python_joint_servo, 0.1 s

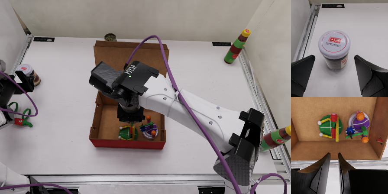R joints 57 116 114 -78 15 59, 237 25 154, 30 -2 -95, -6 -100 0, 16. L joints 31 111 44 58 30 4, 451 484 91, 99 1 -14, 1 -100 0, 79. Camera -1 5 702, 51 -4 -86, -2 -100 4
right.servo_j([0.987, 2.026, 1.986, -1.366, 0.263, 1.024])
right.gripper.move(0.016)
left.servo_j([0.542, 1.930, 0.763, 1.007, 0.531, 0.074])
left.gripper.move(0.079)

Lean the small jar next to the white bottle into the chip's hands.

right.gripper.move(0.015)
left.servo_j([0.522, 2.004, 0.809, 1.045, 0.512, 0.069])
